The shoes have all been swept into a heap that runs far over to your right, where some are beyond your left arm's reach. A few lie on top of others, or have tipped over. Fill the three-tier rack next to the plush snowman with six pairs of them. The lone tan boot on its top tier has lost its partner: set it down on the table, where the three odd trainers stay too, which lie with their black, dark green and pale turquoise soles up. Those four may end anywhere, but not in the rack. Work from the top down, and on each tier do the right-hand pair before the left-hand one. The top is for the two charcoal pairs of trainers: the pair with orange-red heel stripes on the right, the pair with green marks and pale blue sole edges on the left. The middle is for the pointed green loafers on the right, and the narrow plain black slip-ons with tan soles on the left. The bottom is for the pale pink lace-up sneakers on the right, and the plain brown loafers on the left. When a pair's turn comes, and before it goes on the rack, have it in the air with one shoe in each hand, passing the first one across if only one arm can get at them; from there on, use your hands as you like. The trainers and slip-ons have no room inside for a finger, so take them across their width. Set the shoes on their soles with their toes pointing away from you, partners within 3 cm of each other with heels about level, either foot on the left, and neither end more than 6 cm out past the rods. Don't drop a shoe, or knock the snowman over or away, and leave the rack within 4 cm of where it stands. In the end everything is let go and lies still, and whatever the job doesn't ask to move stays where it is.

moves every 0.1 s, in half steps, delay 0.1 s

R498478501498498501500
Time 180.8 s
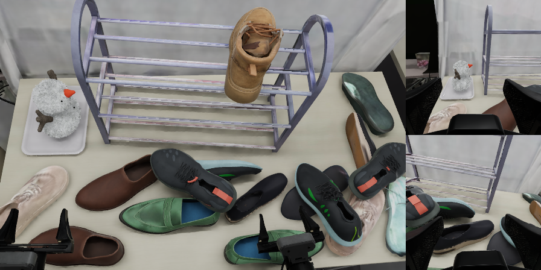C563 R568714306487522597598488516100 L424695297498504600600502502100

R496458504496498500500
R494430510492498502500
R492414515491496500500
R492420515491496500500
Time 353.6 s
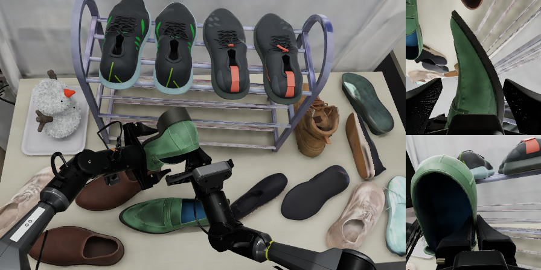C563 R506682340467497594592520533006 L490700338571555544467471590099

L507496510504498500460
L505498511504500500460
L505498509503500501460
L504498507503500501460
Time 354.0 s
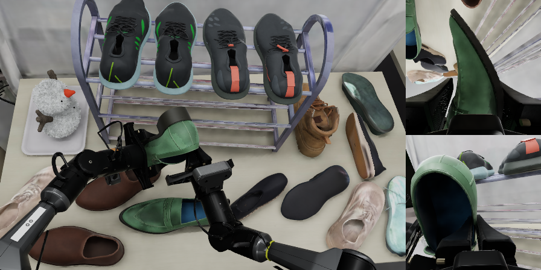C563 R506682341467497594592520533006 L491700338571555544467471590063

L501498506503500501460
L501498506503500501460
L500498504
L500498504
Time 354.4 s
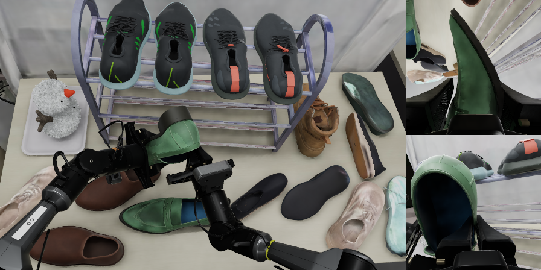C563 R506682341468497595593520532006 L491700338571554544467470590062

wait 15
R497500499500500500524
R497500499500500500524
R499502498499500498516
R506518504498502492500 L503490492
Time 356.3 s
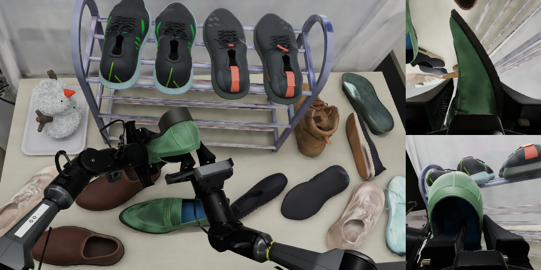C563 R505679340467494594591523534028 L491701340570556545468468589062

R504520504498502492500 L503490492497500495490
R504520504497502495500 L503490492
R504518503497502495500 L503490492
R509520482497502495500 L504492491
R515520463 L503492492
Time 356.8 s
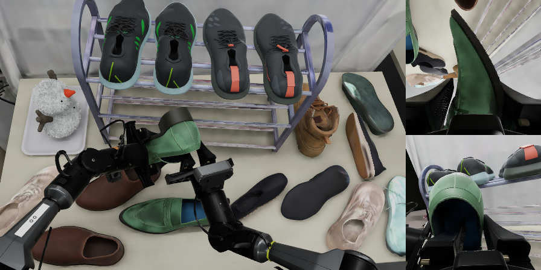C563 R506680340467494594592521533028 L491701339570555544469468589062

R523514444 L487494502502500504490
R529504434 L474496511505500511490
R528500436500500500540 L453502517509502522490
R527498444503500496540 L437504525514504531490
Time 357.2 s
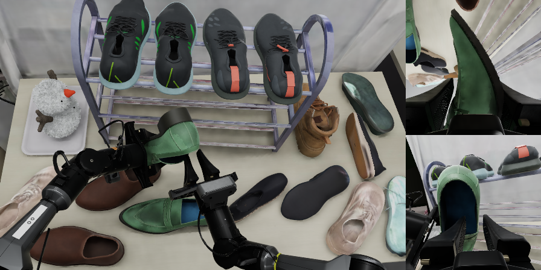C563 R509682329466495594592520534042 L488701339569558544470467590062

R511490465510494488540 L424508527515506539490
R495482482518490482539 L418514524515508544490
R483478493523486475526 L413520519512510546490
R474476497528484470510 L412524516508510547490
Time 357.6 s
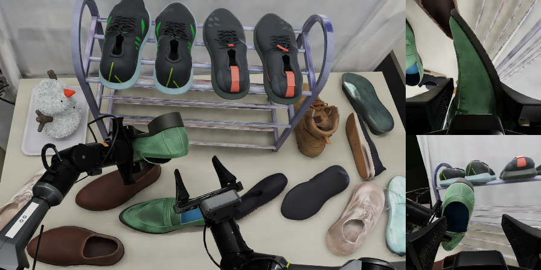C563 R509679324461490592591509540098 L476704342557569544484457589062

R472480498529482465500 L412524516507510548490
R472482498528482463500 L413524515505508549490
R473488496528484463500 L420526511502510548490
R473490496528484463500 L426530508501510547490
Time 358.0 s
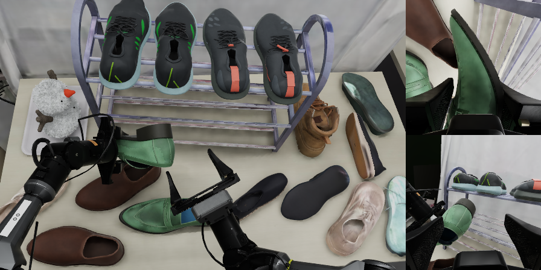C563 R504676324450484585586483548099 L462708342541581542501454589062

R476494497528486463500 L442536500496514545490
R478498496528486461500 L455542496493518544490
R479502495528488461500 L475544490490520543490
R481506494528488461500 L492544484489524541490
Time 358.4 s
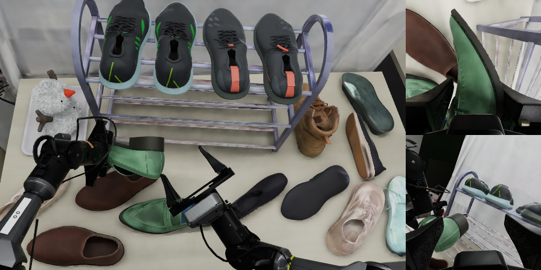C563 R500675324440482578576458549099 L454714340524591535520460590062

R484508495528488461500 L519530484494524537490
R487512496527490460500 L536518486497524533490
R489514496525490461500 L529508499500516522490
R492516497525490461500 L513504507503508514490
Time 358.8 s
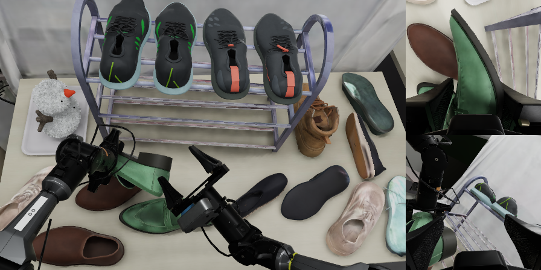C563 R497676323431484570561434544099 L459717335514595528537469587062

R495520498525492461500 L499504512502504508490
R495520498526492462500 L495506512503502505490
R497522499526494462500 L495506512
R498526501525494461500 L495506512
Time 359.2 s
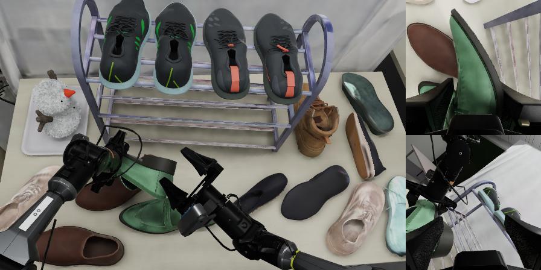C563 R496679322424489564542416535099 L460717335512595528539469587062

R502530504525494461500 L496504511
R504530504524494459500 L498502510
R506532504525494461500 L502500508
R506534504524494459500 L503498505
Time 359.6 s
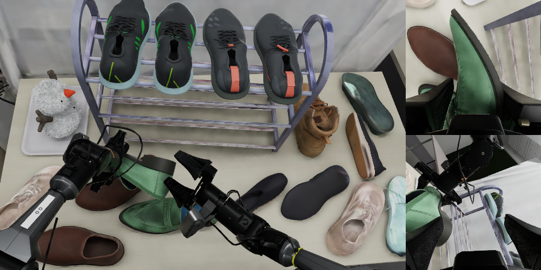C563 R496684323420497560520405522099 L459718336511595529540470587062

R507532505525494461500 L502498504
R508534507525494461500
R508534507525494461500
R509536509525494461500
